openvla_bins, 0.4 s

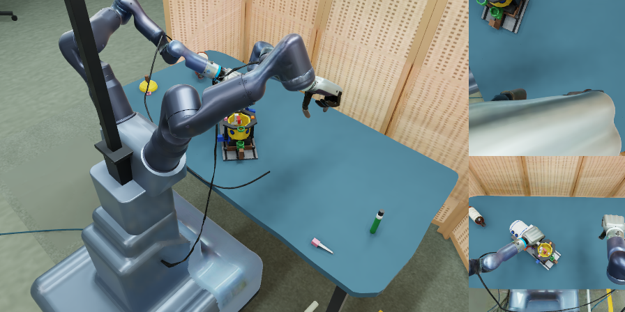R 258 -139 1177, -10 60 80, 88 -32 35, 55, tips -13 84 129, -27 129 150, -30 77 98, -43 78 81, -58 81 72. L 13 -186 1415, 3 88 48, 100 -7 7, 17, tips -3 93 113, 16 109 145, 17 78 90, 32 83 76, 51 85 69. Camera 994, 1 -72 -69

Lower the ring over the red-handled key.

128 128 128 128 128 128 159 128 128 128 128 128 128 128 128 128 128 128 128 128 128 128 128 133 132 128 128 128 0 128 128 128 128 128 128 128 128 128 128 128 128 128 128 128
